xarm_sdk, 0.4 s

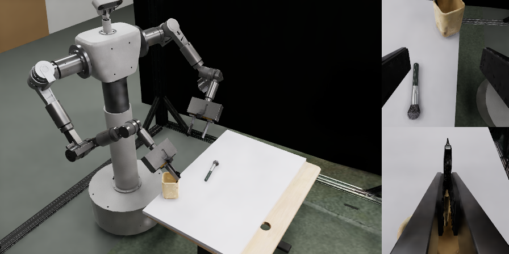R 639 -144 134, 75 12 -65, 14 -99 -3, 4. L 547 85 223, 18 -69 -70, -97 -26 0, 70. Base. Camera 1602 -1058 1326, -57 60 -56, 72 69 0
right.set_servo_cartesian([639.4, -143.8, 134.0, -177.2, -49.4, 5.7])
right.set_gripper_position(37)
left.set_servo_cartesian([546.7, 84.6, 222.9, 179.7, -45.2, -74.7])
left.set_gripper_position(633)
base.move(0.0, 0.0, 0.0)

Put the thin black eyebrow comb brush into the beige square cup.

right.set_servo_cartesian([639.5, -144.5, 130.4, -177.1, -49.4, 5.6])
right.set_gripper_position(0)
left.set_servo_cartesian([546.6, 84.5, 222.8, 179.9, -45.2, -74.7])
left.set_gripper_position(634)
